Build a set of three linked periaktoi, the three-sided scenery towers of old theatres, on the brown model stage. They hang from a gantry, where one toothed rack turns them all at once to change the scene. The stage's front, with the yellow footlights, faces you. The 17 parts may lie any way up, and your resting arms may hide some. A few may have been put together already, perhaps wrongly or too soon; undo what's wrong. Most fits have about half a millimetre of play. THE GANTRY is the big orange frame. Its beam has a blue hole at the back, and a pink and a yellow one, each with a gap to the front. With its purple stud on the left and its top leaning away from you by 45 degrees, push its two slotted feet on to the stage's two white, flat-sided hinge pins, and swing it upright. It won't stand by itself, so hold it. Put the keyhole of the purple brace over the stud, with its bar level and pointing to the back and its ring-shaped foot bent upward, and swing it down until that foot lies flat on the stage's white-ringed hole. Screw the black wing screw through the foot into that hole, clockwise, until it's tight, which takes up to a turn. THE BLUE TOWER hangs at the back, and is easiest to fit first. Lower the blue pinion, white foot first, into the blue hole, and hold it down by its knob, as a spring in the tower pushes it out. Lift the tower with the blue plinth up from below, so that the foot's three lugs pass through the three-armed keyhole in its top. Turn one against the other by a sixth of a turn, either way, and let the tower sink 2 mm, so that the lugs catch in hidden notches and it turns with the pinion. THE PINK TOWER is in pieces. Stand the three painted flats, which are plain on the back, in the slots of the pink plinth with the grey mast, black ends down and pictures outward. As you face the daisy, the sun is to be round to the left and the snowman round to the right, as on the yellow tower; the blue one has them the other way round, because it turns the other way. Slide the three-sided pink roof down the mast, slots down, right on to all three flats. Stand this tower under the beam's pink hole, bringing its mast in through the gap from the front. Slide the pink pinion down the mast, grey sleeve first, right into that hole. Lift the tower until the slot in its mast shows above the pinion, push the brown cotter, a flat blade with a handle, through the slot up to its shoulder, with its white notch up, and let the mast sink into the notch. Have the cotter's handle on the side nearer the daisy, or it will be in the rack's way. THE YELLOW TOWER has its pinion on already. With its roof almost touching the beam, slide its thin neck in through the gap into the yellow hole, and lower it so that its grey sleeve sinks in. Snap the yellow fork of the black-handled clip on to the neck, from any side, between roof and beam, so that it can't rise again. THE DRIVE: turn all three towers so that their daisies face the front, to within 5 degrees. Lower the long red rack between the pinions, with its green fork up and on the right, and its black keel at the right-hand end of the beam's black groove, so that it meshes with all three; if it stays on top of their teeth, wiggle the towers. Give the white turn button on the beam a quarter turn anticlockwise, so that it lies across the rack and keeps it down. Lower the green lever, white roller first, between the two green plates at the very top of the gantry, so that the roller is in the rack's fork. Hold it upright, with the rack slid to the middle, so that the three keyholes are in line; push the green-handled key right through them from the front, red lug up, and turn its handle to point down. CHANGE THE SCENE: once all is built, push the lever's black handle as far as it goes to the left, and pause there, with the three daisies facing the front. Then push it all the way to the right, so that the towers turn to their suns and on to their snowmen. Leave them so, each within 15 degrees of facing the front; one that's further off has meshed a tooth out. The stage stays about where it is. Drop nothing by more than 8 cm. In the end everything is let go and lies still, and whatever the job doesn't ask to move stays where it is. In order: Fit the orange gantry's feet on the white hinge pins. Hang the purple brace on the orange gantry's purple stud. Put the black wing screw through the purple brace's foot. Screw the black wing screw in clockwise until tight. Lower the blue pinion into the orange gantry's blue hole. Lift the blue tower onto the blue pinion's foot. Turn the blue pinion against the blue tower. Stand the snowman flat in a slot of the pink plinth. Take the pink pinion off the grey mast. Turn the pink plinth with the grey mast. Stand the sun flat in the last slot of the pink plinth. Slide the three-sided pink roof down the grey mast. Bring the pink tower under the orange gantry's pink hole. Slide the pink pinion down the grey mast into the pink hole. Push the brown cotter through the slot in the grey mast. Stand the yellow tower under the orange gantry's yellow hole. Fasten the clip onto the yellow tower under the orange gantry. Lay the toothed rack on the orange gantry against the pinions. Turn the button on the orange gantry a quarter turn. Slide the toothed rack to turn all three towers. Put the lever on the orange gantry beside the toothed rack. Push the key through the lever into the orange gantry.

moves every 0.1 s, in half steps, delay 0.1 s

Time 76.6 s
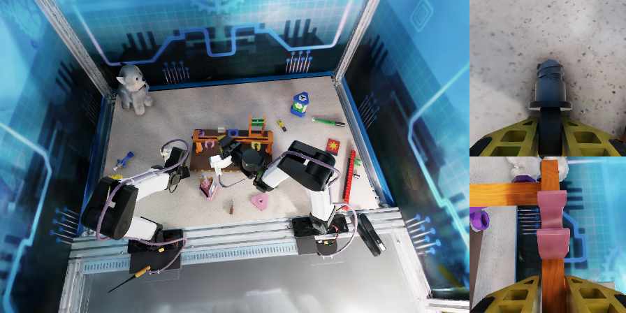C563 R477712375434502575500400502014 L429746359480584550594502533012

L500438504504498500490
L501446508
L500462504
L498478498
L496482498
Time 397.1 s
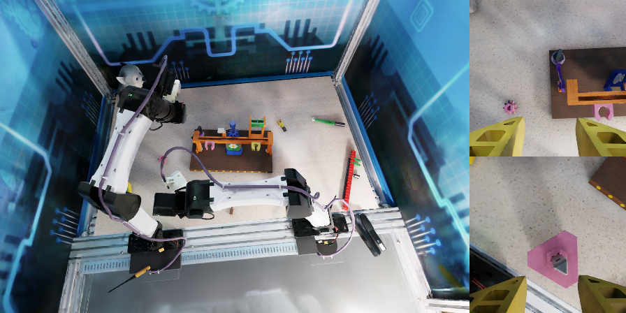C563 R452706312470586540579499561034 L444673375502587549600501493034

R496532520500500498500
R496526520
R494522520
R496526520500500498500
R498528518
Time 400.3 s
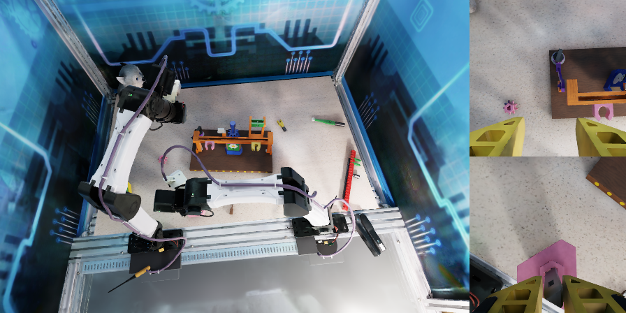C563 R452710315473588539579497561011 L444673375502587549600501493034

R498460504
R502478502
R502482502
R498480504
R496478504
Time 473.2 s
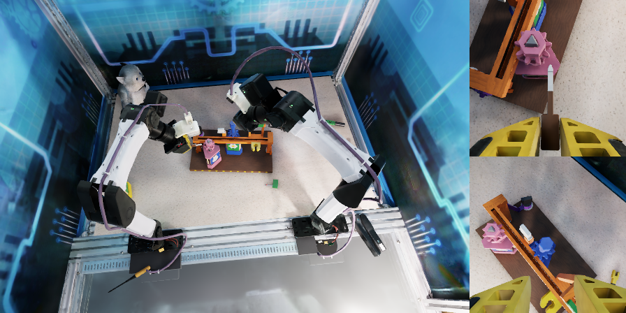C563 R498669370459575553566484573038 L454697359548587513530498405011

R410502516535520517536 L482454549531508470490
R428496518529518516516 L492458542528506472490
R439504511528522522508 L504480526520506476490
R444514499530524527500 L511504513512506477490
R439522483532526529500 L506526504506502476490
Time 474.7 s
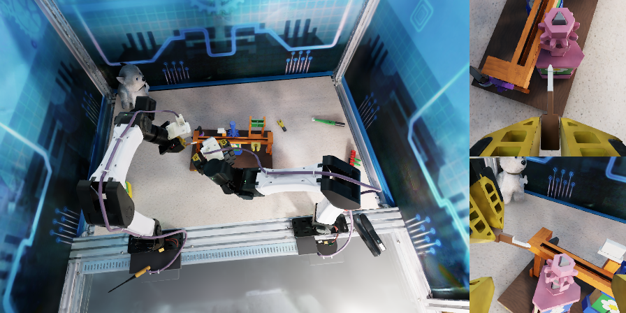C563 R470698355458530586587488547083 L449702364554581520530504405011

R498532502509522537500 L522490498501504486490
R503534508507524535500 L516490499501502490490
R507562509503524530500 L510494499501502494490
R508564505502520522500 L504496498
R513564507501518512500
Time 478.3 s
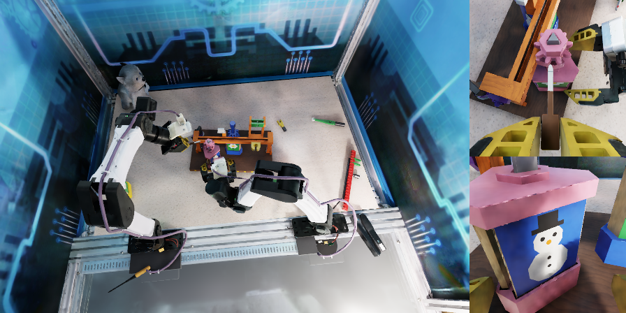C563 R474737362476522595597500524083 L452701364560577520529503404011

R466498517500488502500
R469498515500490502500
R469496515500490500500
R471494514500492500500
R471494514500492500500
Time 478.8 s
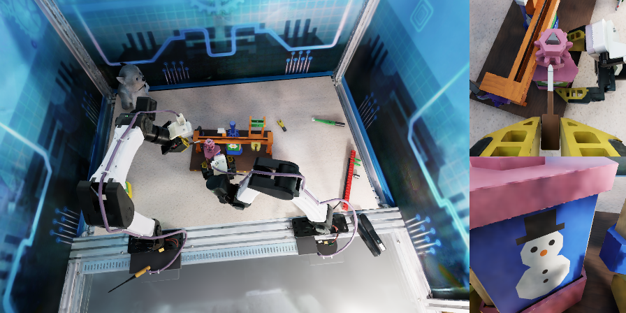C563 R473739366476523594597500525083 L452701364560577520529503404011

R473496516500492500500
R473498512500492500500
R473496506500490500500
R474494502500490500500
R474492502500490500500
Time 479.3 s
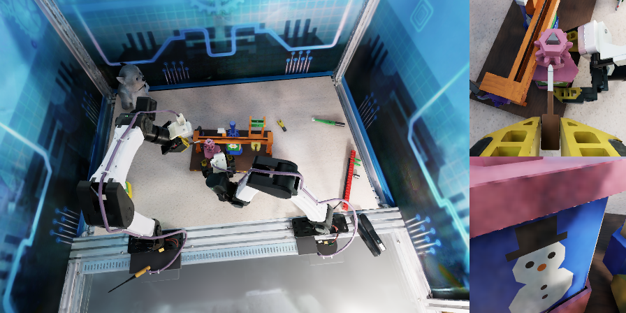C563 R473740368476523594597500524083 L452701364560577520528503404011

R474492502500490500500
R474492502500492500500
R478492500500492500500
R484494499
R492500497
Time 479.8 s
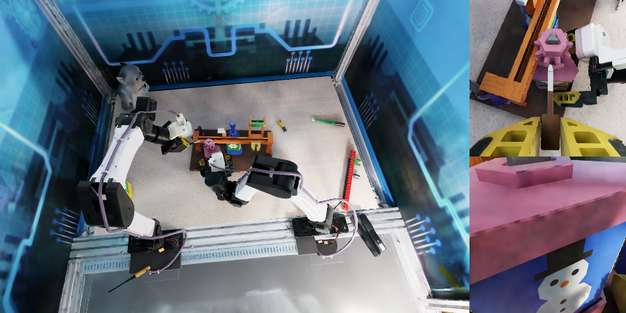C563 R470739369474523594596500527083 L452701364560577520528503404011

hold
hold
hold
hold
hold
R502500500500500500460
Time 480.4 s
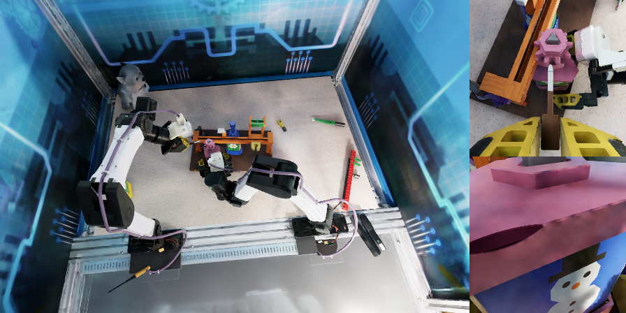C563 R469739368472523593596500528083 L452701364560577520528503404011

R502500500500500500460
R502500498500500500460
R502500498500500500460
R502500500500500500460
hold
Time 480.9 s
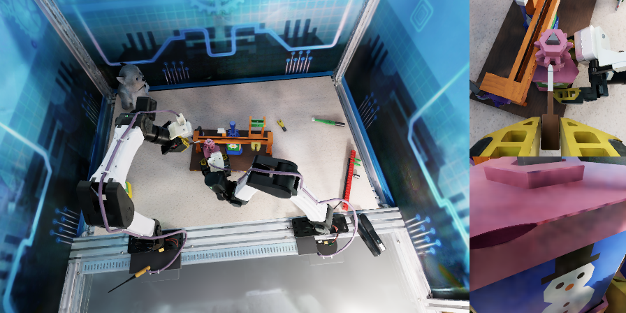C563 R469739368472523593596500528064 L452701364560577521528503404011

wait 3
R502498500 L504500498498502502490
R502494500498500496490 L508500499498504504490
R504490500 L510502499496504504490
R504486500 L510508499494504503490
R504480500 L508514501490504503490
R504474500 L510520503488504505490
R504470500 L506524503488504503490
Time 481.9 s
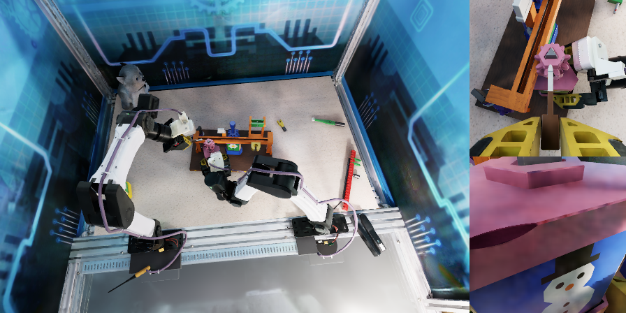C563 R469739368473524593596499528064 L454698364560577521525506403011

R502464500500500500490 L502526500488502503490
R502464502 L498524498490500503490
R500466502 L498524498490500503490
R500466502 L498522498490500503490
R500466502 L498522498490500503490
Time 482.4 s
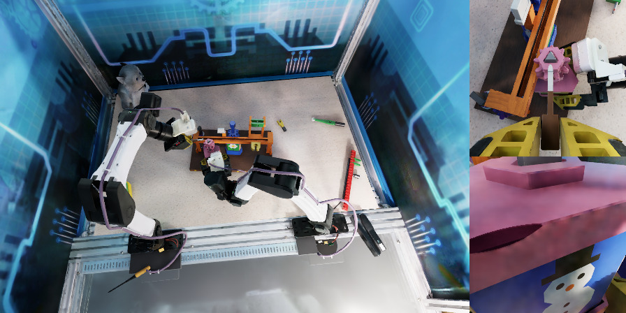C563 R470739368473525593596498528064 L455698365560578519524506403011

R500466502 L498520498492500501490
R500464502 L498512500
R498466502 L500506498
R498472504503500506490 L500504498
R498486502 L500504498
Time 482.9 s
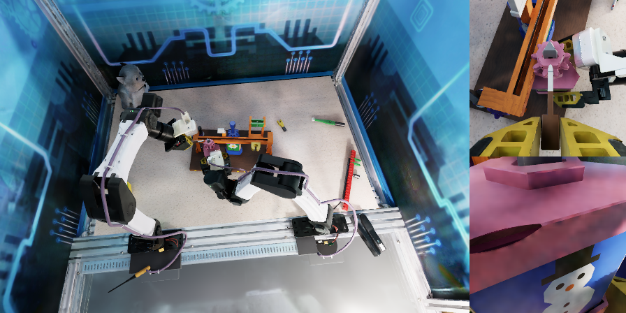C563 R470736368473525593596497529064 L455700365559579517524503403011

L500504498
L500504498
L500504498
hold
hold
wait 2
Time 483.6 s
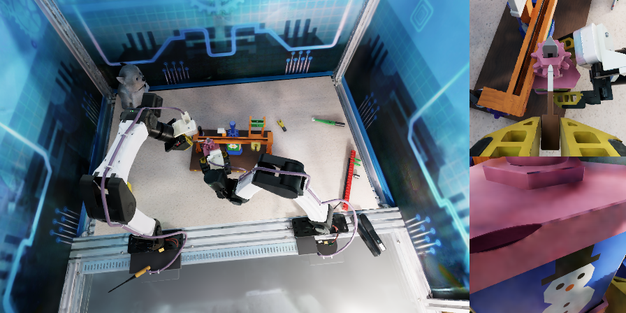C563 R470734369472524593596498529064 L455700365559579517524503403011

hold
R502504500
R502506500
R502506500
R502506500
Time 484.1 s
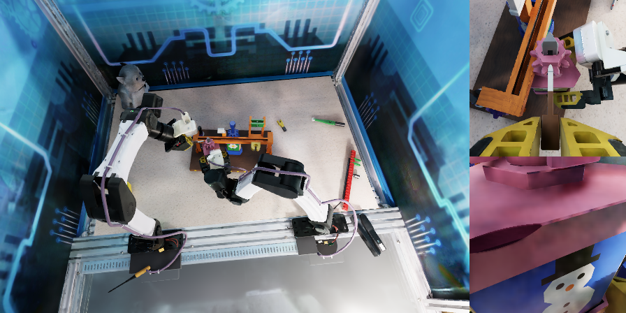C563 R469734369472523593596499529064 L455701364559579516524502403011

R502506500
R502506500
R502506500 L502500502
R502506500 L504500502
R502504500 L506500503
R502504500 L508500503
R502504500 L510500505
R502504500 L510500505
R502504500 L508500505
R502504500 L507498507
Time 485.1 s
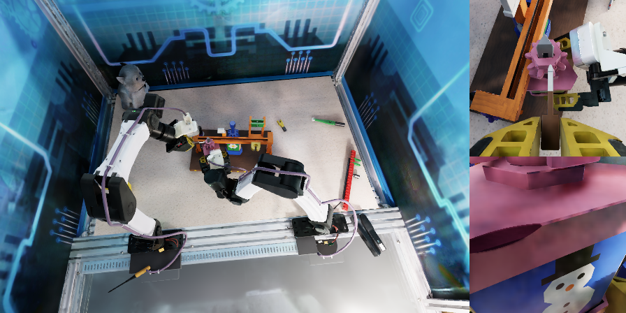C563 R469734369472523593596499529064 L456702364559579515523501403011

R502504500 L505498508
R502504500 L503498508
R502504500 L503498508
L503496508
L503496508
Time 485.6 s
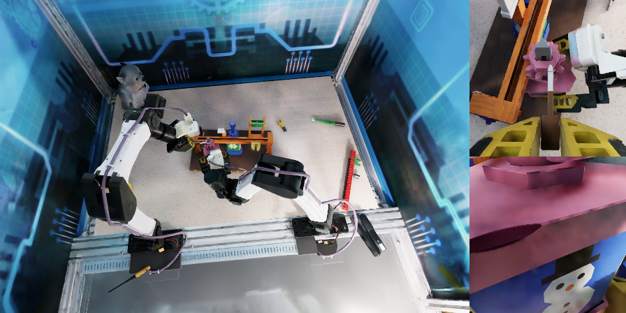C563 R469734369472523593596499529064 L457702364559579514523500403011

L501496510
L499496508
L499498506
L499498506
hold
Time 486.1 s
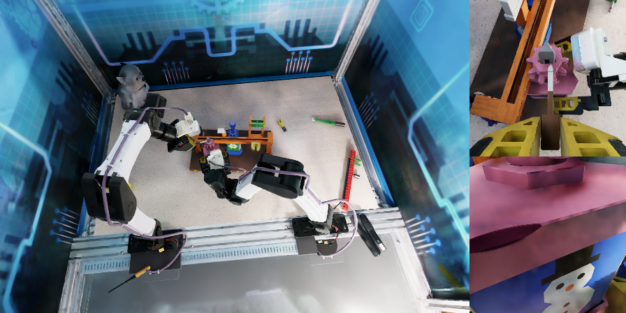C563 R469734369472523593596499529064 L457702364559579515524501403011

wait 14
L502498502
hold
L502498504
hold
hold
hold
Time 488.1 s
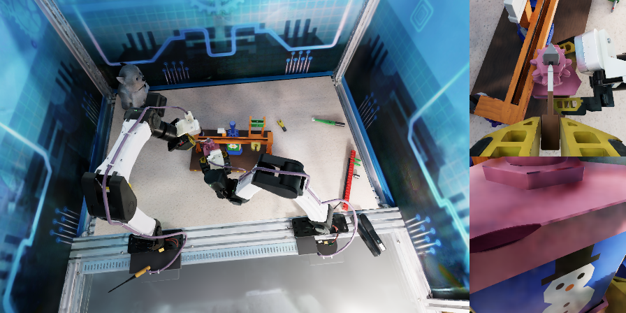C563 R470734369472523593596499529064 L457701365559579516524502403011

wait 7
L502500500
L504502500
L506502501
L506502501
L506502503
L506502503
L506502503
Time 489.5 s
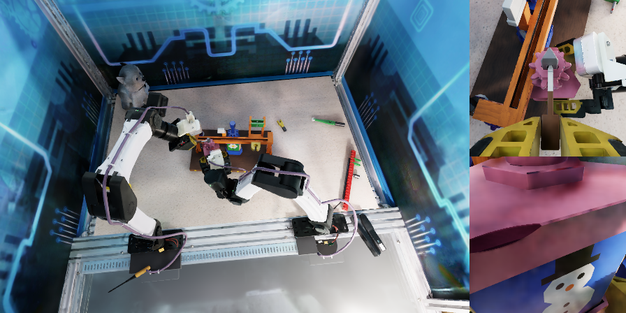C563 R470734369472523593596499529064 L458701365559579515523501403011

L506502503
L506502503
L508502503
L506502503
L504500502
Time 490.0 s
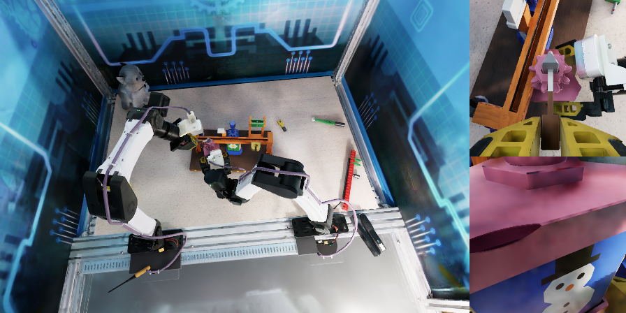C563 R470734369473523593596499528064 L459702365559579515523502403011

hold
hold
L506500503
L510500503
L512500503
L512500503
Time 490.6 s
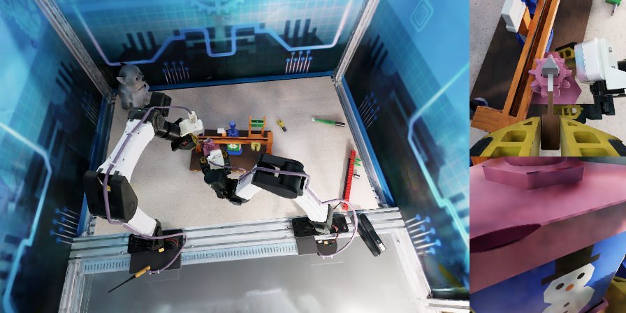C563 R470734369473523593596499528064 L460702366559579515523501403011

L512500503
L512498503
L512498503
L512500503
L512500503
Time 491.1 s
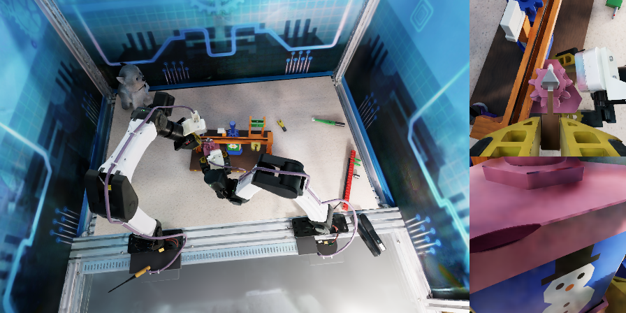C563 R470734369473523593596499528064 L462702366559579516523502403011

L512500503
L508500503
L508500503
L508500503
L506500503
